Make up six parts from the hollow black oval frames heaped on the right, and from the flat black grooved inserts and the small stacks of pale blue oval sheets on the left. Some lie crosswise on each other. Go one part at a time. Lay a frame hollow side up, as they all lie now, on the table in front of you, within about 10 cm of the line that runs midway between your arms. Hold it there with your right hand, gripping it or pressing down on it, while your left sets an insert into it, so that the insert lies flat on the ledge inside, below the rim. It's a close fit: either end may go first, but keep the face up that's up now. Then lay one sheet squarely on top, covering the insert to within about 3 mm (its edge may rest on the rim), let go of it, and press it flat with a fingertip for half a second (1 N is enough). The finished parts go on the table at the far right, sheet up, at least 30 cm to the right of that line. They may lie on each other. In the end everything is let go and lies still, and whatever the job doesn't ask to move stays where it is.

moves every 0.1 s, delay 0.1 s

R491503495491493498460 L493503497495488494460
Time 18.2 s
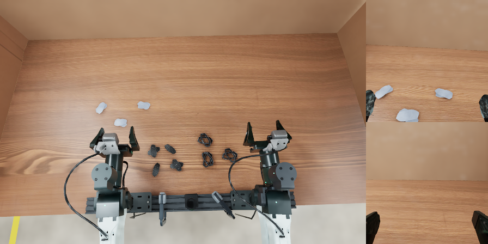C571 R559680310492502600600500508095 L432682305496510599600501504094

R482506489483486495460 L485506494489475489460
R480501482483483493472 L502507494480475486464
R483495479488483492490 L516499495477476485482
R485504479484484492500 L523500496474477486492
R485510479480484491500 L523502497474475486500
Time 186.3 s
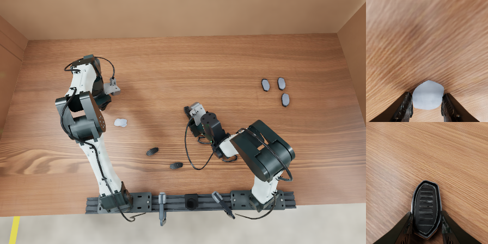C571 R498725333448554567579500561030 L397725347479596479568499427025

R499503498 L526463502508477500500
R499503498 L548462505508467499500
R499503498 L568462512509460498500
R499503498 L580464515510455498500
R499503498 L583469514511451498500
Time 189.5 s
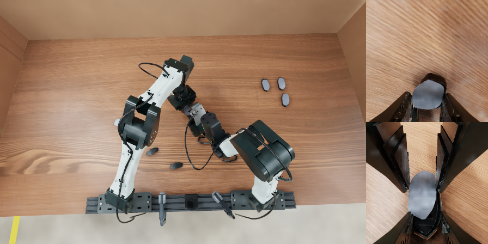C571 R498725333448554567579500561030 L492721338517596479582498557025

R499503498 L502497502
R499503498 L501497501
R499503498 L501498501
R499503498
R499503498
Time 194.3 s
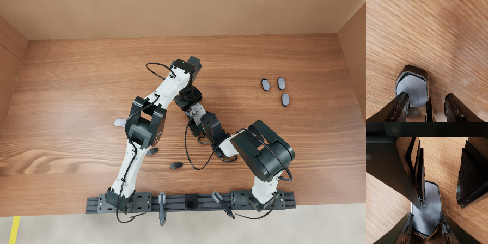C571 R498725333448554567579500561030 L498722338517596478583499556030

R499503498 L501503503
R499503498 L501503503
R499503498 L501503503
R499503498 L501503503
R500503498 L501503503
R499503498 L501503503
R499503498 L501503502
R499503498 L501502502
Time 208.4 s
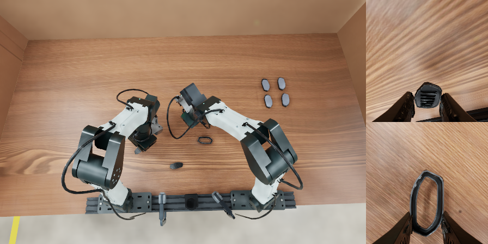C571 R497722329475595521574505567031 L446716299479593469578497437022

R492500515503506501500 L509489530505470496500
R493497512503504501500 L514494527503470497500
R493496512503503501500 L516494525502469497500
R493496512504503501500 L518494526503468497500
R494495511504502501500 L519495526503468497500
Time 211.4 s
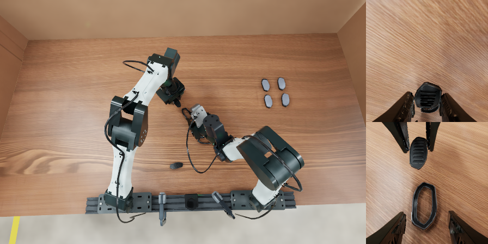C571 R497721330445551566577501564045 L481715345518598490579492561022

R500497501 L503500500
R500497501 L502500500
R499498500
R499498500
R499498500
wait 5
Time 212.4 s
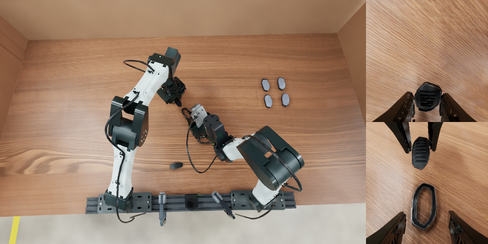C571 R497720330445551566577501564045 L482715345519598490578491561021

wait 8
R497505502499499499500
R494510504499498498500
R493513505498498498500
R493517506497498497500
R494515505498498497500
R494514504498498498500
R495511503498498498500
R495509504
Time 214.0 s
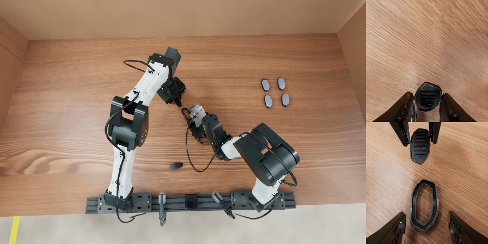C571 R497724330445553564577501564045 L482715345519598490578491561021

R495506504
R495507503
R495507503
R495507503
R496506501
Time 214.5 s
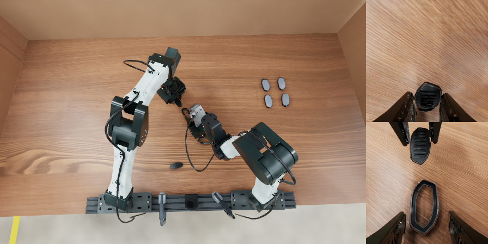C571 R496724331445553564577501564045 L482715345519598490578491561021

R497505500
R499503500
hold
hold
hold
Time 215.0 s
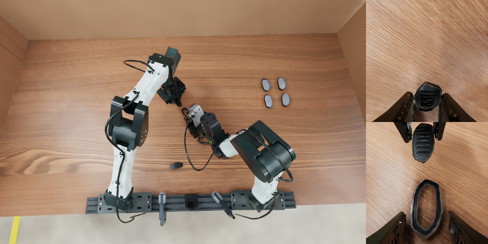C571 R495725331445555563576501566045 L482715345519598490578491561021

R500500500500500500480
R500500500500500500480
R500500500500500500491
hold
hold
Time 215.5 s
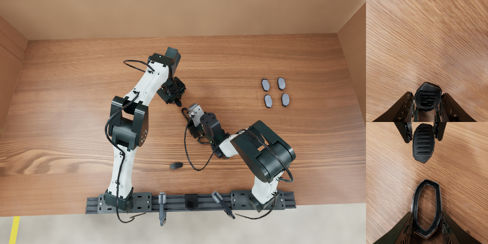C571 R495725331444554563575501566030 L482715345519598490578491561021

hold
R500500500500500500506
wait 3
R500502500 L505501492499498499500
R500504500 L511503484499497499500
R500504499 L517508478497500500500
R501504499 L523505480497502501500
R501504498 L520499489499503500500
R501504498 L515500492498502501500
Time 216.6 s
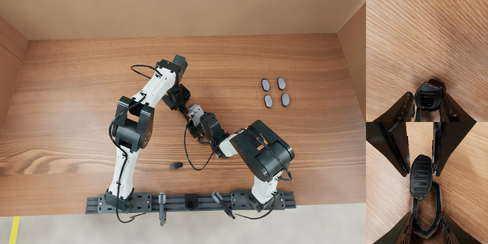C571 R495725331444554563575501566030 L488720338517597484580496560021

R501504498 L507500498
R502504498 L503500502
R502504498 L501499503
R502504498 L501498503
R501504498 L501498504
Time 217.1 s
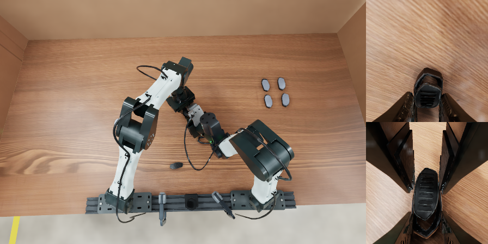C571 R495725332444554563575501566030 L490720336516597482582497558021

R501504497 L500499503
R502504497
R502504498
R502504498
R502503498
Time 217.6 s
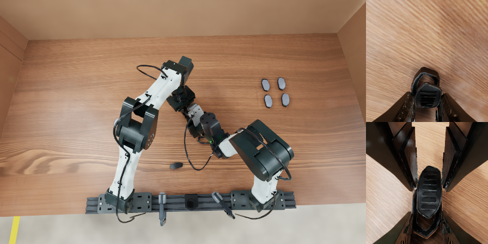C571 R495725332444553563575501566030 L491720337516597483581497559021

R501503498
R501503497
R501503497
R502503498
R502503498
R502503498
R501503498
R501503498
R502503498
R502503498
R501503498 L501503498498499501500
R501503498 L501505495497499501500
R501503498 L502506494497499501500
R501502498 L503505494497500501500
R502503498 L502504495
R502503498 L502504496
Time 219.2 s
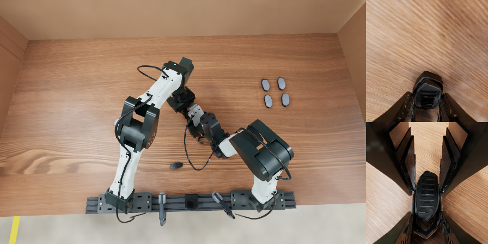C571 R495725332444553563575501566030 L491722336515597480580500559021

R502503498 L502501498
R501503498 L502500498
R501503498 L502500498
R501503498 L502500498
R501502498 L502500498
R502503498 L502500498
R502503499 L501500499
R502503499
R501502498
R501502498
R501503498 L503500496499501500500
R501503498 L505499493499502500500
R501503498 L505499494
R502503499 L503499496
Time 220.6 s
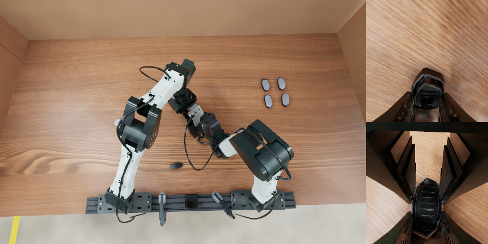C571 R495725332444553563575501566030 L492722335514597479581501558021

R502502499 L501499497
R501503498 L501499498
R501502498 L501499498
R501503498 L501499498
R501502499 L501499498
R502503498 L501499498
R502503499 L501499498
R501502498 L501499498
R501502498 L501499498
R501503498 L500499498
R501502499 L500499498
R501503498
R501502499 L500499498
R502503499
R501502499
R501503498
R501502498
R501503498
R501502498
R501502499
R501502499
R501502499 L500499499500500500514
R501502499 L500500499500500500509
R501502499
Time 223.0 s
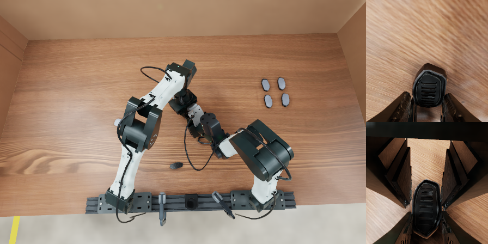C571 R495725331444553563575501566030 L492722334514597478581502558029

R501502499 L502500502
R501502499 L502500502
R501502499 L502500502
R501502499 L502500502
R501502499
R501502499
R501502499
R501502499
R501502499
R501502499
R501502499
R501502499
R501502499 L499490504502500499500
R501502499 L498481507505501497500
R501502499 L487468511507496496500
R501502499 L475455515508491496500
R501502499 L447464513506477498500
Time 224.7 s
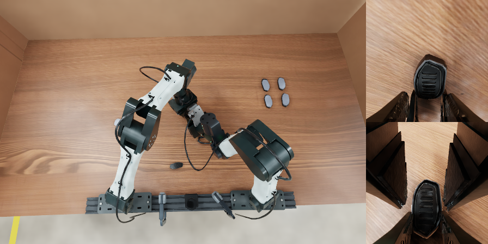C571 R495725331444553563575501566030 L492718333517596479581499559031

R501502499 L421479508503464500500
L405496499499455502508
L403503493497452503508
L407503489497452503505
L408502487497451502500
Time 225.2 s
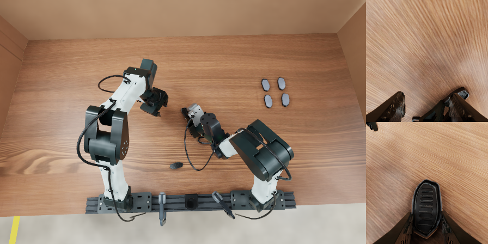C571 R495725331444553563575501566030 L465714331528596491546495589038

L408504486497451502500
L408506485496452502500
L419508486497458502500
L429509487498463503500
L449509490499473503500
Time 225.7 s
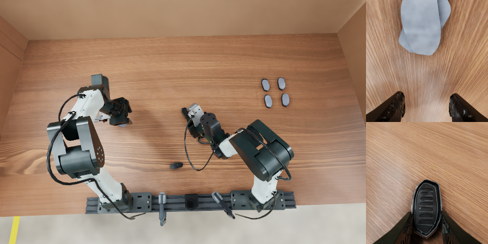C571 R495725331444553563575501566030 L433717325531595506488498599038

L462509492499480503500
L476506495499488503500
L482502496499492504500
L485501496499494504500
L485501496498495504500
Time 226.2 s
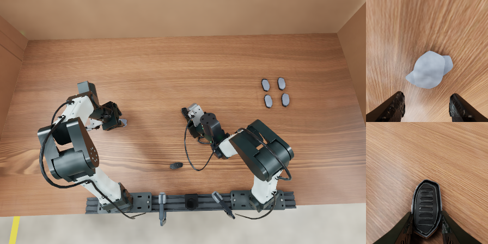C571 R495725331444553563575501566030 L426720324530595511471498596039

L485500496499496504500
L485500497499496504500
L487500497499496504500
L491500498499498504500
L494499498499499503500
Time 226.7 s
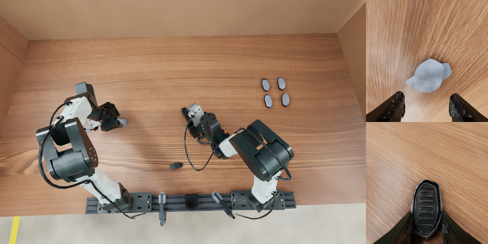C571 R495725331444553563575501566030 L424720323529595512468498595039

L496500499
L498500499
hold
hold
hold
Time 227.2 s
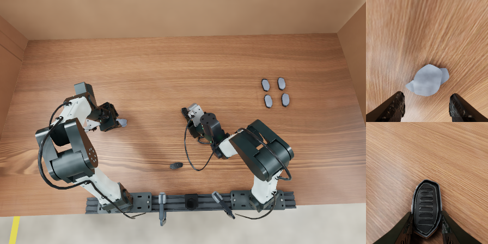C571 R495725331444553563575501566030 L422720323527596512467498594039

L499503500499501499500
L498507499499503499500
L498510500498503499500
L499513500497503499500
L500515500497503499500
L500514501497502499500
L500511501498502499500
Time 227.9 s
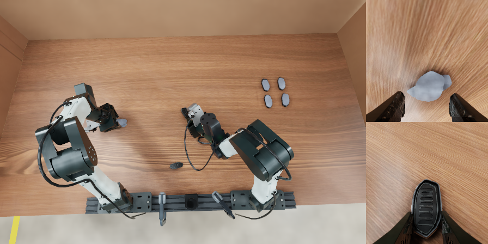C571 R495725331444553563575501566030 L422721322527596510467500594039

L500509502
L500508502
L500508502
L500508502
L499506503
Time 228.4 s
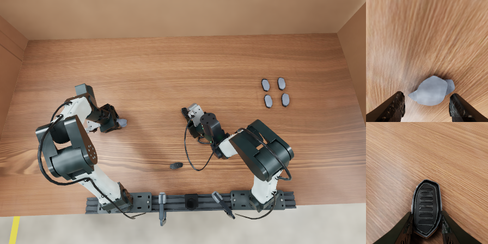C571 R495725331444553563575501566030 L422723322528596508467502594039

L499502505
L499500504
L500500502
hold
hold
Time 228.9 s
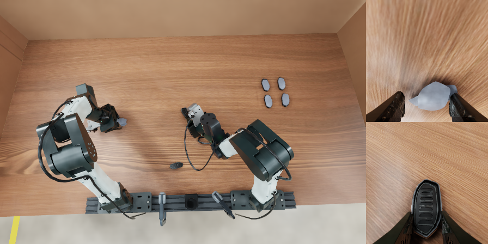C571 R495725331444553563575501566030 L422724322528596508469502595039

L500500501500500500482
L500500501500500500482
L500500500500500500491
hold
hold
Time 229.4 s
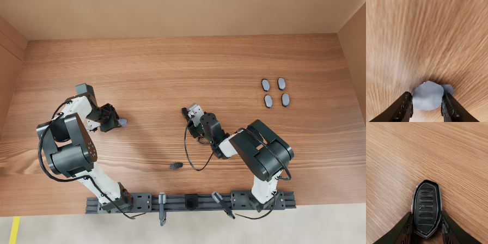C571 R495725331444553563575501566030 L421724323528596508469501595024

hold
L500500499500500500507
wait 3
L500489501503500501500
L499479502505500502500
L500474501506501502500
L500471500506501503500
L514478501505508502500
L527485503503516502500
L550490508502529502500
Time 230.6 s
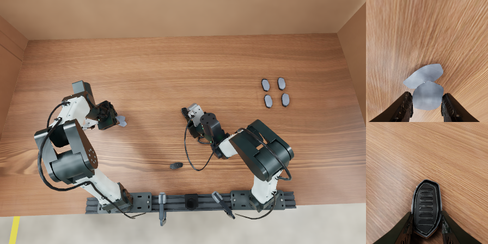C571 R495725331444553563575501566030 L422718324526596513472495596024

L566490515503539502500
L574491520504544502500
L574496519503546502500
L574499516502546502500
L573499517503547501500
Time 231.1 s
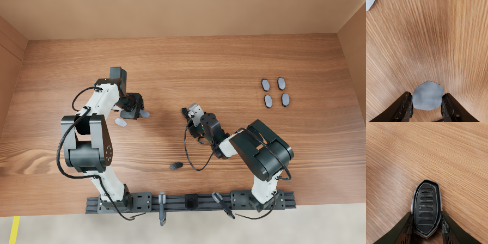C571 R495725331444553563575501566030 L450715331528596500526492596024

L573499518503544501500
L573500518502540501500
L564502515502530501500
L555504513502521500500
L539508500499514501500
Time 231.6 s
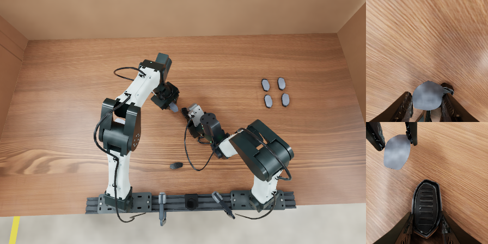C571 R495725331444553563575501566030 L480716340524596488572491569024

L528512491496510502500
L518512487494507503500
L513510490495505503500
L509505494497503502500
L505501496
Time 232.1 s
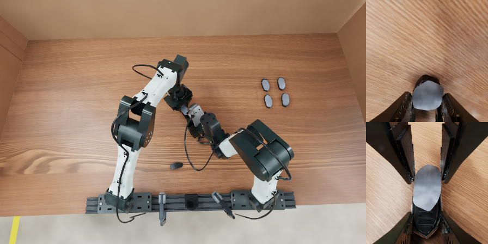C571 R495725331444553563575501566030 L489720338521596481579495561024

L502499497
L501499497
L501499497
L501499497
L502499498
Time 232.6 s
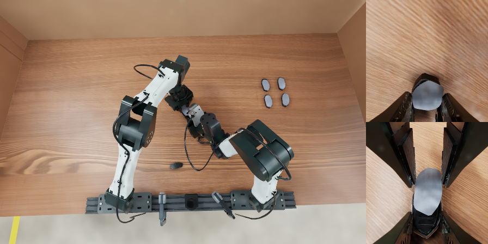C571 R495725331444553563575501566030 L490720338520596480580496560024

L502500499
hold
hold
hold
hold
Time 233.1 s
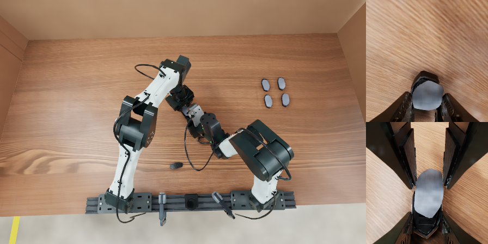C571 R495725331444553563575501566030 L490720338520596480580496560024

hold
L501501497498498501500
L503503494496496502500
L504504493497497502500
L505504494498498502500
L503503496
